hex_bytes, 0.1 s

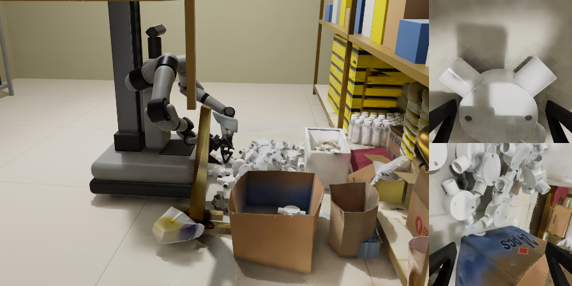R 53 690 1723, 78 62 11, 62 -79 7, 89. L 59 861 2108, -9 100 -1, -3 0 100, 89. Camera 885, 0 34 94, 100 0 0

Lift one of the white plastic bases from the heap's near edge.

86D8138587F780F89B032804801807800800800037
